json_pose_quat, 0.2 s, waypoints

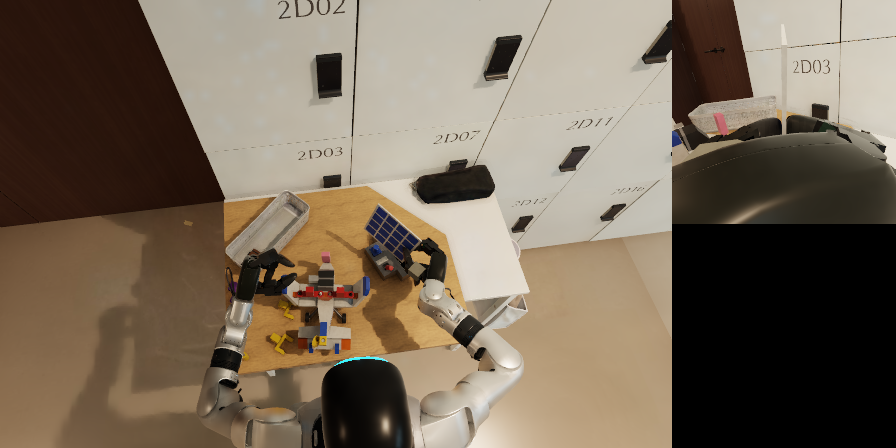R 396 -153 163, 71 70 0, 70 -71 -12, 2, tips -27 80 126, -25 88 122, -56 43 54. L 320 108 261, 7 -100 1, 70 6 71, 16, tips 6 72 129, 2 93 130, 43 42 58. Camera -32 39 1115, 47 -3 -88, -7 -100 0
{"right": {"position": [0.396, -0.153, 0.163], "rotation": [0.306, -0.669, -0.229, -0.637], "gripper": 0.002, "thumb": [-0.027, 0.080, 0.126], "index": [-0.025, 0.088, 0.122], "middle": [-0.056, 0.043, 0.054]}, "left": {"position": [0.320, 0.108, 0.261], "rotation": [0.667, 0.640, 0.290, -0.248], "gripper": 0.016, "thumb": [0.006, 0.072, 0.129], "index": [0.002, 0.093, 0.130], "middle": [0.043, 0.042, 0.058]}}

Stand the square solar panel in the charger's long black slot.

{"right": {"position": [0.404, -0.172, 0.149], "rotation": [0.299, -0.717, -0.144, -0.613], "gripper": 0.000, "thumb": [-0.027, 0.079, 0.127]}, "left": {"rotation": [0.668, 0.640, 0.290, -0.247], "gripper": 0.023, "thumb": [0.006, 0.073, 0.128], "index": [0.002, 0.092, 0.130]}}
